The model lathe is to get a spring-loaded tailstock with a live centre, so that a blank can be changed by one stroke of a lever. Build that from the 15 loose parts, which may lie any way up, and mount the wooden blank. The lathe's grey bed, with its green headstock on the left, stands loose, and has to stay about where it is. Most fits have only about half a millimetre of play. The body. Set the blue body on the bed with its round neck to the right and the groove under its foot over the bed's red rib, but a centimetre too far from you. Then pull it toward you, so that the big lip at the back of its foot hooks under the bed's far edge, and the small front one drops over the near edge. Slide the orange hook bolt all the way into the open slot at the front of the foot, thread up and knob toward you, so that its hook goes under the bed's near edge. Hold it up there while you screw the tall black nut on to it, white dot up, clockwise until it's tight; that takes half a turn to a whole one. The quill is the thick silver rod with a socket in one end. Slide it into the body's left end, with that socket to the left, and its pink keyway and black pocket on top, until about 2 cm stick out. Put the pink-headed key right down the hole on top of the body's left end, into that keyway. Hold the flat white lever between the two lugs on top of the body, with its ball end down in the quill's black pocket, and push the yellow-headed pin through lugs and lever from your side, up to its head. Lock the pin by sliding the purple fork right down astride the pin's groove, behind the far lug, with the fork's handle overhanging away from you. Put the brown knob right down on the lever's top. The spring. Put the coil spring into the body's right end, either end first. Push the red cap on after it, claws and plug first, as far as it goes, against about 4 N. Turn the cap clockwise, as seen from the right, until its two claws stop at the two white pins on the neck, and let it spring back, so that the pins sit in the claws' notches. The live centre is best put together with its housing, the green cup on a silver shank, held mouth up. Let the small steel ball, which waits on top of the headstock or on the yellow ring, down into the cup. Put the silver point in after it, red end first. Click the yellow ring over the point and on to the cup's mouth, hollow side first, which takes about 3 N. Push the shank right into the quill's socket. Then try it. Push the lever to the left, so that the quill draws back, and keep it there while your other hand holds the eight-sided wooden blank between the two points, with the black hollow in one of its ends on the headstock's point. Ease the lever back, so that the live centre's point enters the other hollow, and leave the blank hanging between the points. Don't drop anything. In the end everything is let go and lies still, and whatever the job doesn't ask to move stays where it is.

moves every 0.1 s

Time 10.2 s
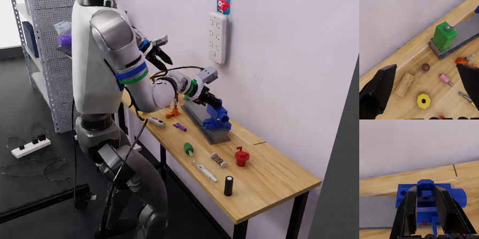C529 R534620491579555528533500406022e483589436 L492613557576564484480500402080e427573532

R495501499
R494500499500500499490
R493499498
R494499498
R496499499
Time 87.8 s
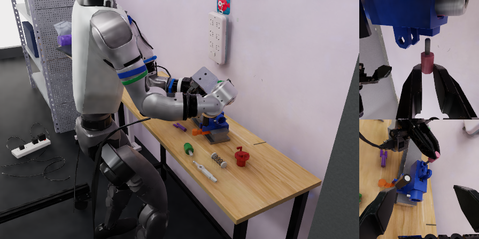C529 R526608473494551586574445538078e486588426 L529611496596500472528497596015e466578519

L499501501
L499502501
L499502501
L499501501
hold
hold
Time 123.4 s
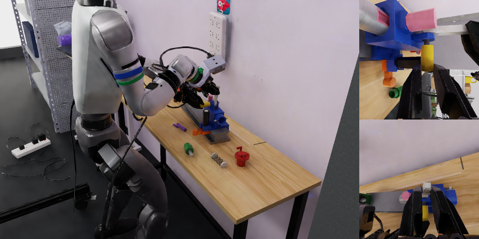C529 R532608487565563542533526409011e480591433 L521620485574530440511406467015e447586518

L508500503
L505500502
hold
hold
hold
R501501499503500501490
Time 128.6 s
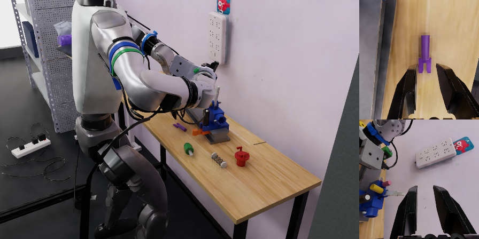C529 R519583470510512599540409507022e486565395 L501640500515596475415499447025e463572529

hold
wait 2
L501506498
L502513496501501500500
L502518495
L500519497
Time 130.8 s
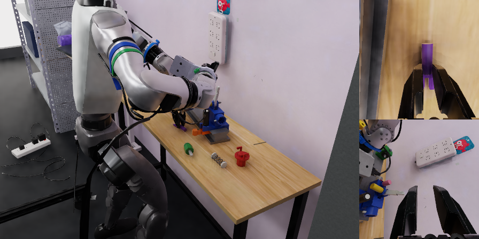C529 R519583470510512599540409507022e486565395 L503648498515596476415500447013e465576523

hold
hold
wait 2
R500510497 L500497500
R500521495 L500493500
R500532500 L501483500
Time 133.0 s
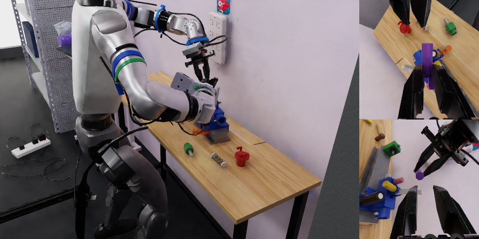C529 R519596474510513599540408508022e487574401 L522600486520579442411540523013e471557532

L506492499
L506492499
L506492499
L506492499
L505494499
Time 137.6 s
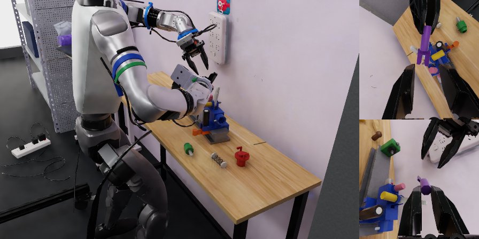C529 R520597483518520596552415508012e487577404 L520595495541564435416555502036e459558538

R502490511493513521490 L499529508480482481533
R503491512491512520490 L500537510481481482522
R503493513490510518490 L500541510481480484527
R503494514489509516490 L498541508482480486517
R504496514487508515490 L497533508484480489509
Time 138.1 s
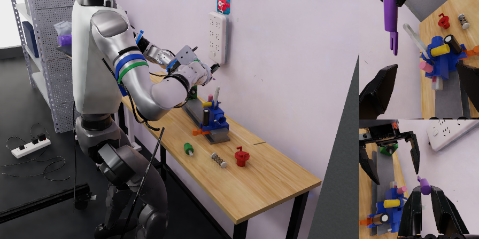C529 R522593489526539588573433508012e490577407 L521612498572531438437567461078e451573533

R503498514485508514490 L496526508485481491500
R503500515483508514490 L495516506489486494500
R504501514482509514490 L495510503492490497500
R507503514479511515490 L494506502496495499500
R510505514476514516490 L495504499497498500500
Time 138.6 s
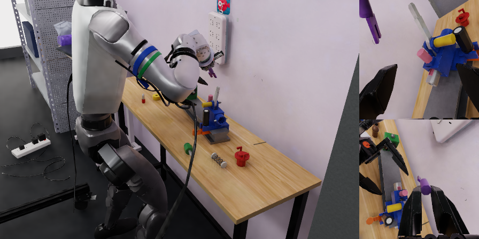C529 R525591497526564572586451512012e502572424 L521616500584517449451565442079e449580527

R513507511473519517490 L495504498
R515509508472523518490 L494504497
R515510501476525518490 L494504496
R514510496480527517490 L494503496
R512509492485526516490 L496503496
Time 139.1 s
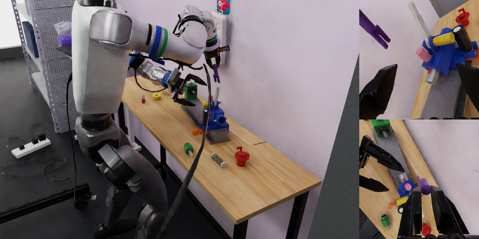C529 R530593501523589538597477496012e507558447 L520617500585517449452564441079e449580527

R510507491489525515490 L497502497
R509506489493524514490 L498502499
R507504490496523514490
R506502490499521513490
R505502490500519512490
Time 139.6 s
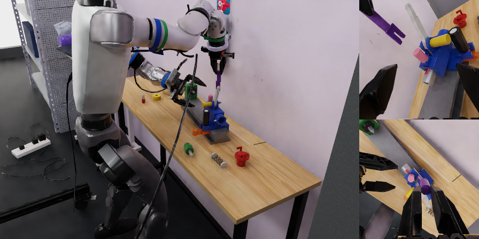C529 R533597496513596523593497463012e505553455 L520617500584517449451564441079e449580527

R504503493500512507490
R503504496500505502490
R503504498
R502504499
R503503499
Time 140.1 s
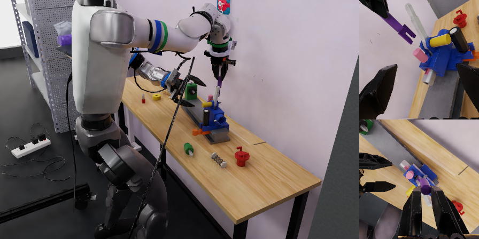C529 R533600493509597522590502456012e505554455 L520617500584517449451564441079e449580527

R503504498
R503504499
R502503499
R501503501
R501502500
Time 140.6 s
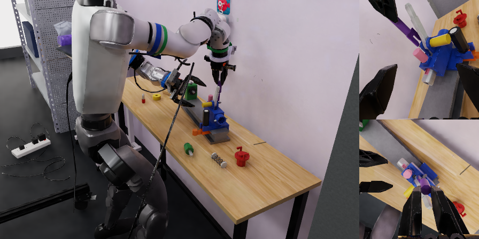C529 R533604492509597523590502456012e505557453 L520617500584517449451564441079e449580527

R502500501
R502498501
R502497502
R502497502
R502497502
R502497502
R502497502
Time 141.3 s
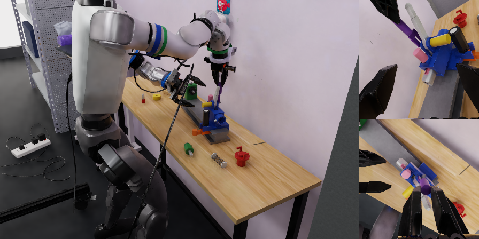C529 R534604491510597523590501456012e505558453 L520617500584517449451564441079e449580527

R502497502
R501498501
hold
hold
hold
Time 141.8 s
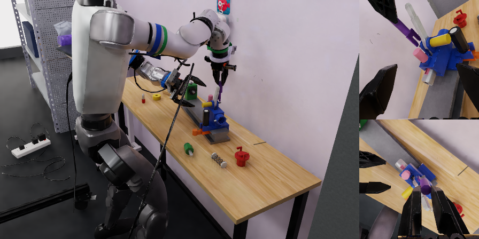C529 R534604492511597523590500457013e505558453 L520617500584517449451564441079e449580527

hold
R499501499501501500490
R498503498501503500490
R499503498501503500490
R500502498
hold
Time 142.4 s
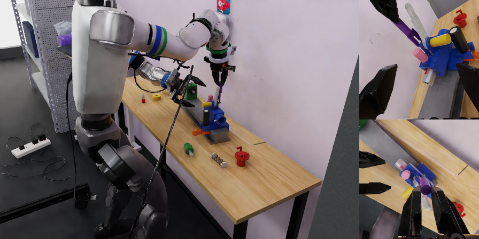C529 R534604491512597523589500455013e505559452 L520617500584517449451564441079e449580527

R499502500
R499502500
R499502499
R499502499
hold
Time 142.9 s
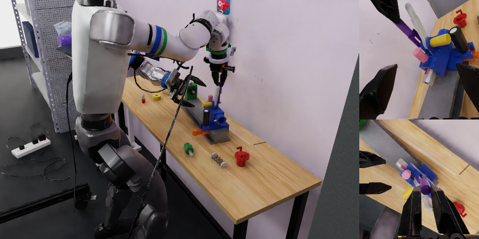C529 R533605491511597523589500455013e505559452 L520617500584517449451564441079e449580527

hold
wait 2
R500501499
R500502499
R501504499
R501505499
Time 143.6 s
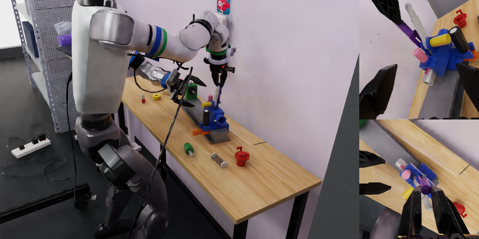C529 R533605491511597523589500455013e504560452 L520617500584517449451564441079e449580527

R501507500
R500508500
R500507501
R500507500
R500507500
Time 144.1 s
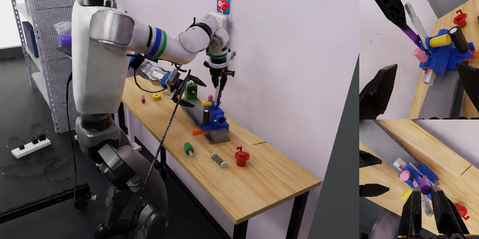C529 R534608491511597523589501454013e504561452 L520617500584517449451564441079e449580527

R500506500
R500506500
R500508500
R500506501
R500504501
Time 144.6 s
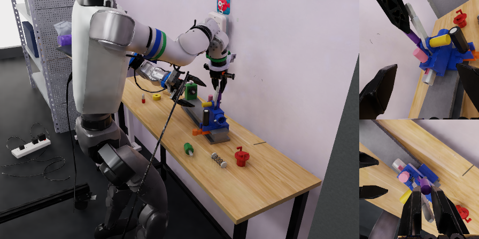C529 R534610491511597524589501454013e504562452 L520617500584517449451564441079e449580527

R500500500
hold
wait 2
R500500500500500500514
R500500500500500500507
hold
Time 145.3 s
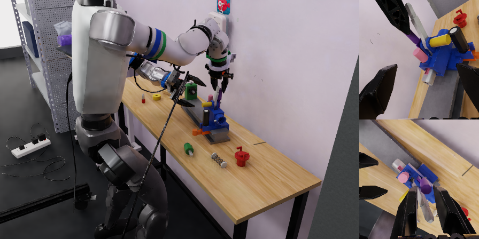C529 R534610491512597523589500454020e503562452 L520617500584517449451564441079e449580527

hold
hold
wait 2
R500498500 L499500501497494501500
R499496499 L499500503495489502500
R499493499 L495501509489478502500
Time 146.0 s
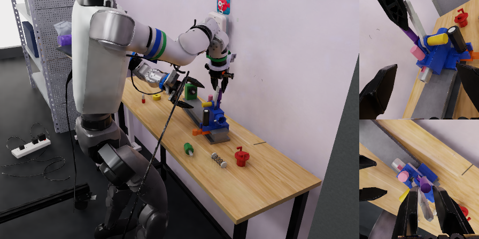C529 R534610491512597523589500454019e504562452 L518618500588517455454560435079e445581526

R499491499 L493501516486470502500
R499492499 L486505523483465503490
R499492500 L484505527483465502490
R498493500 L479508533483464502484
R499493500 L475511536483464502489
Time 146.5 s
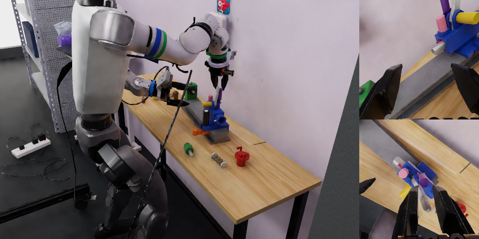C529 R533607490512597523589500454019e505561451 L510623511598517500493540408063e433584521

R499493500 L471514540483465503483
R499494501 L470516542483465503488
R499495500 L470516543483465502482e485505481
R498495501 L471518543483464502488e489505480
R498495500 L473520544483464503488
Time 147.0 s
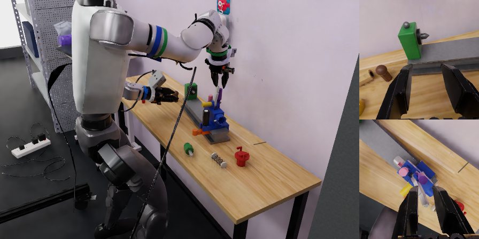C529 R534605489512597523589500454019e506559449 L498630529585528545542517411037e427587513

R497495501 L476521543483464504494
R497493500 L481523539482465505500
R497491500 L485523535482465505500
R500488500502498498500 L495520529485471504500
R502487501504495495500 L499519523488477504500
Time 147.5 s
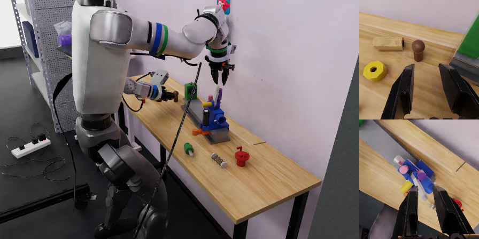C529 R534602488514596523589498455019e508556446 L493638545554546571580501440033e432589510

R507483501506490489500 L501515516493487503500
R509480502508487484500 L501512511497495502500
R509479500510484481500 L500507505
R507477500511482479500 L501503501
R503477497513480476517 L502500498
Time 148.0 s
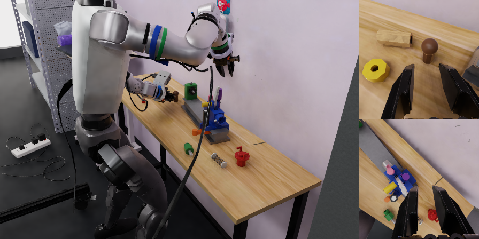C529 R539594486532587538593478471023e509556433 L493642550546550573585501447033e437590510

R498479496514478475517e497497447 L502500498
R491483491517479474530e489501438 L502500498
R484486489519479474521 L502500498
R474495489522483475530 L502499498
R476493489524488473520 L501500498
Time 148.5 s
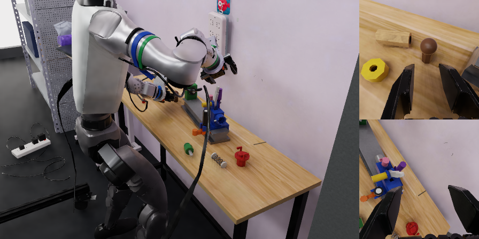C529 R534593476546562563586450486068e502559407 L494642549546550573584500446033e437590510

R473498490526497476515
R474501489526504477505
R477504491524510481500
R482506492520513483500
R489505495514511488500
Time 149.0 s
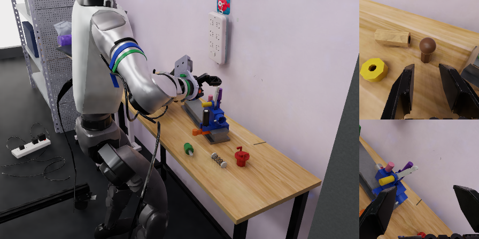C529 R524598472566526571568438459078e487569397 L494642549547550573584500446033e437590510

R493506494509509491500
R497502496504505495500
R497501498502502498500
R498500498
R498501499
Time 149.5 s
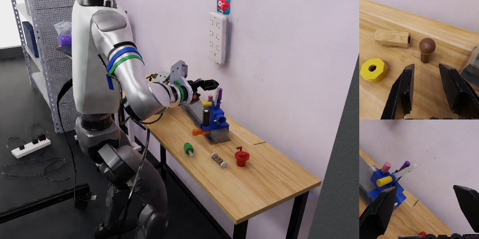C529 R523599471571518568561437452078e484573398 L494642549547550573584500446033e437590510

R498500499
R498501498
R499500499
hold
hold
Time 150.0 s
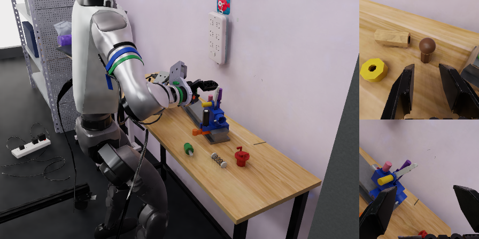C529 R522599470571518568561437452078e484573398 L494642549547550573584500446033e437590510

hold
hold
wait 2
L504504505
L508507510499500501500
L508510514
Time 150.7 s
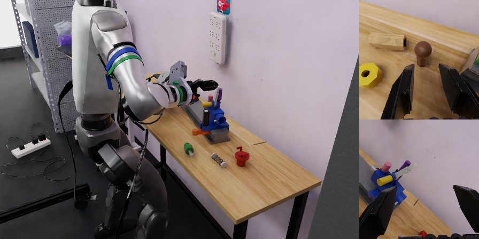C529 R522599470571518568561437452078e484573398 L497642551548549572583500445033e440590510

L504512516
L502511513
L500509512
L499507508499499501495
L499505506500499500495
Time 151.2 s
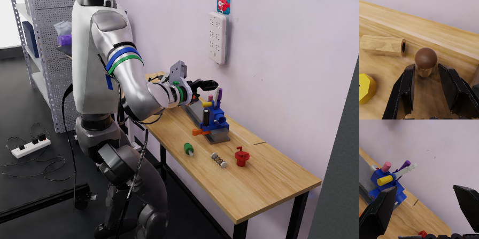C529 R522599470571518568561437452078e484573398 L499646555548550572583501444030e448589511

L499503504500499500493
L499501503500498500495
L499500502
hold
hold
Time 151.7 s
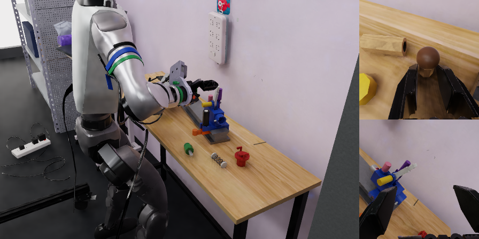C529 R522599470571518568561437452078e484573398 L498646555547550572584501445024e449589510

hold
L500500501499500500477
L499500501500500500477
L500500501500500500483
L498501501500500500483
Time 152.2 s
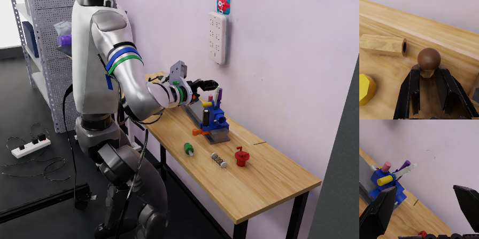C529 R522599470571518568561437452078e484573398 L499646556547550573584500446018e449589510

L499500501500500500483
hold
hold
hold
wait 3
L500499499
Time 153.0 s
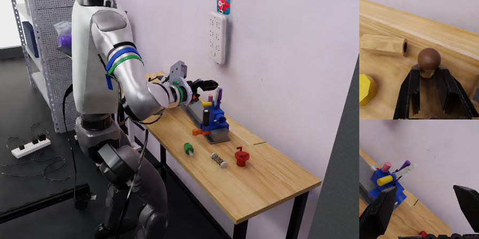C529 R522599470571518568561437452078e484573398 L498646556547550572584500446018e449589511

L499497499
L499495498
L500493496
L501490494
L500488494
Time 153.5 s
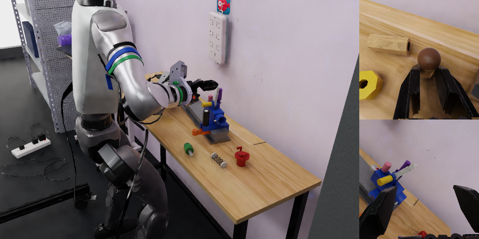C529 R522599470571518568561437452078e484573398 L497644555546551573584500446018e443589512

L500484492500505498490
L501482490500509498490
L504479486500521495490
L507478481500531493490
L511475475499538492490
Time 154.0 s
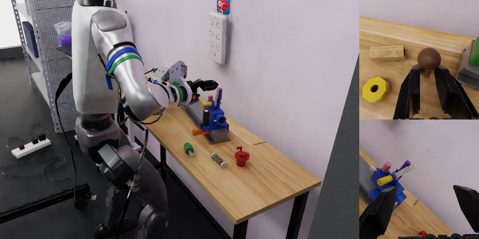C529 R522599470571518568561437452078e484573398 L495638551561549562571499430018e431587516

L515472468498540491490
L519468462498540492490
L519467459498540493490
L523464454499540494490
L523463452500540495490
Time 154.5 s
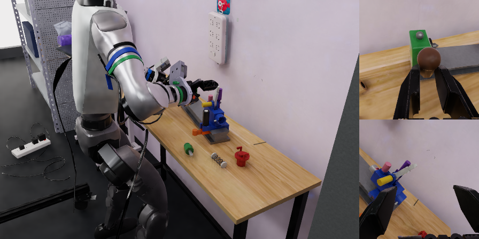C529 R522599470571518568561437452078e484573398 L503624533590542507511493401018e425578527

L527461447501540496490
L529460446502540497490
L530461443503539499490
L529462444504538501490e537493513
L529465444506537503490e546494509
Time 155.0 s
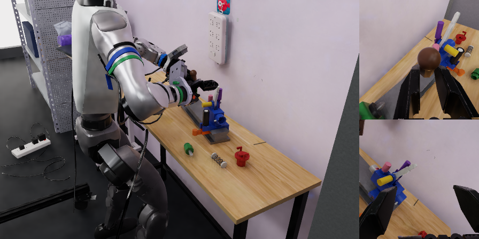C529 R522599470571518568561437452078e484573398 L517606508580540455452497412018e438571535

L530467446508535503490
L530471449511533505490
L528477452512532507490
L526486460516529510490
L525492466518527512490
